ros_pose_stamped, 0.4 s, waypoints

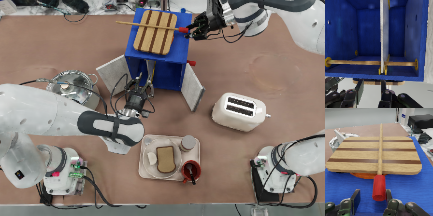R 546 -97 327, 11 79 -60, 99 -14 -1, 45. L 346 102 276, 96 -29 0, 29 96 0, 30. Camera -89 23 1036, 35 0 -94, -1 -100 0
right_pose: {position: {x: 0.5456, y: -0.0967, z: 0.3271}, orientation: {x: -0.677, y: -0.584, z: -0.335, w: 0.297}}
right_gripper: {position: 0.0450}
left_pose: {position: {x: 0.3457, y: 0.1018, z: 0.2756}, orientation: {x: 0.103, y: 0.698, z: -0.103, w: 0.701}}
left_gripper: {position: 0.0302}

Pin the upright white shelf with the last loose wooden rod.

right_pose: {position: {x: 0.5557, y: -0.0788, z: 0.3271}, orientation: {x: -0.673, y: -0.579, z: -0.350, w: 0.299}}
right_gripper: {position: 0.0405}
left_pose: {position: {x: 0.3455, y: 0.1026, z: 0.2756}, orientation: {x: 0.101, y: 0.701, z: -0.104, w: 0.699}}
left_gripper: {position: 0.0296}
